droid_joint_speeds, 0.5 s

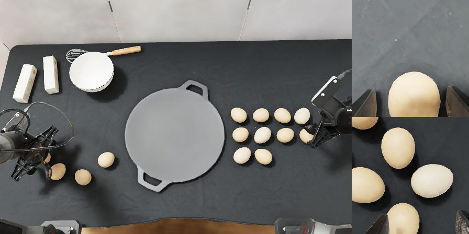R joints -25 90 -42 33 32 -97, 301 -374 91, 36 14 -92, 69 -71 16, 51. L joints 9 97 -28 41 18 -87, 231 392 28, 13 23 -96, 85 -53 -1, 56. Camera -2 -8 866, 38 2 -92, -1 -100 -2

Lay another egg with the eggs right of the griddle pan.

[0.02, 0.08, -0.06, 0.04, -0.04, -0.04, 0.43, 0.00, 0.01, -0.03, 0.03, 0.01, -0.01, 0.58]
